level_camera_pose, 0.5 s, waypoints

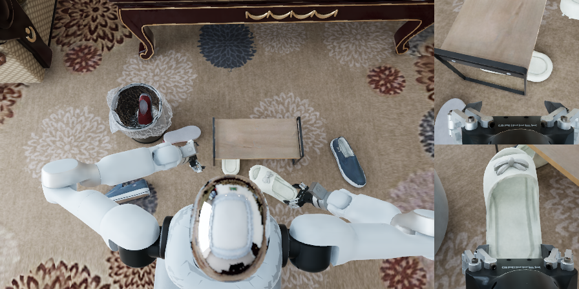R 328 1417 209, -47 85 23, 56 8 83, 78. L -54 1380 372, 40 89 23, 30 11 -95, 100. Camera 1546, 1 96 30, 100 -1 0
R582854302453585523556508583078 L487845343540589523530511405100

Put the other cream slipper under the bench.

R568874308484589542597506524037 L469821362514598516462520410101
